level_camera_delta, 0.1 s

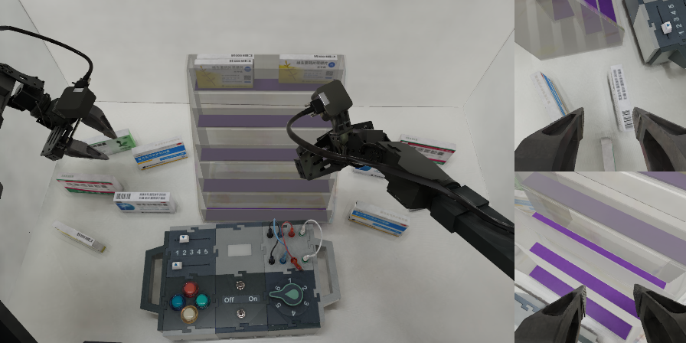R 99 600 394, -40 73 56, 85 6 52, 42. L -304 633 421, 59 80 -8, -22 7 -97, 42. Camera 862, 0 87 50, 100 0 0

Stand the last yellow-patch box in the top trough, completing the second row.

R473483495502481508502 L469520477503502512501
